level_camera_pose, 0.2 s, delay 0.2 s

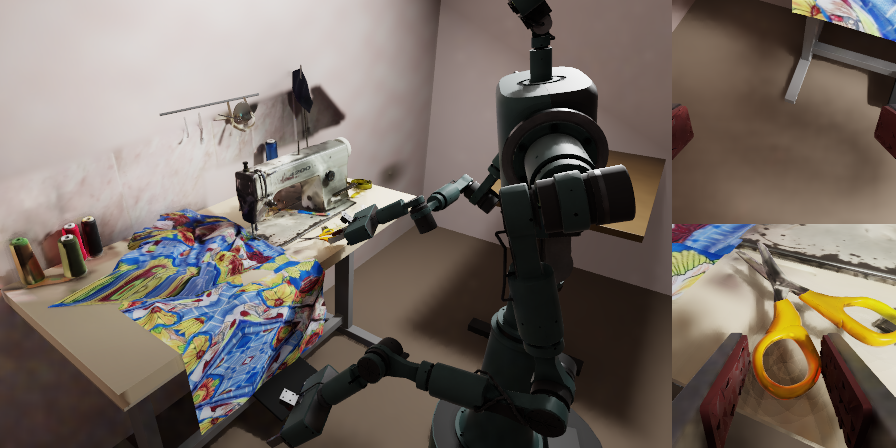R -5 657 1199, -82 53 23, 27 -1 96, 31. L -114 811 654, -64 75 18, 29 2 96, 86. Base. Camera 690, 0 45 89, 100 0 0
R499664550418553523527499596031 L471703414436575518529502596086 B500500500

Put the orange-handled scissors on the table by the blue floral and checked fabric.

R498667550418553523527500596018 L471703414436575518529501596086
